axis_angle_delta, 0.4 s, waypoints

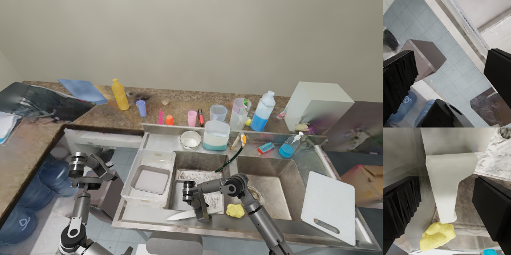R 281 -136 21, 12 -41 -91, 97 25 1, 55. L 374 437 236, 26 -2 -97, -62 -77 -15, 72. Camera -64 -42 1123, 69 4 -73, 8 -100 2

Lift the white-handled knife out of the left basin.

right position: 0.0 -0.1 -0.2; rotation: 0.48 0.70 0.53 0.2; gripper: 0.0
left position: 0.0 0.0 0.0; rotation: -0.94 0.28 0.20 0.1
